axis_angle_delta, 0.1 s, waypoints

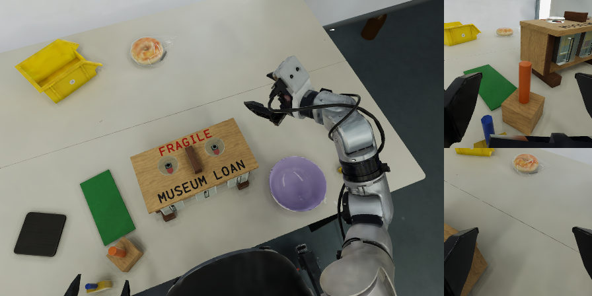R 400 -191 187, 78 49 -40, 55 -84 3, 82. L 152 213 115, 89 -46 1, -46 -89 -2, 82. Camera 82 8 688, 40 -14 -91, -34 -94 0

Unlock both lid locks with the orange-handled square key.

left position: -0.1 -0.1 0.0; rotation: -0.44 0.86 -0.24 0.6
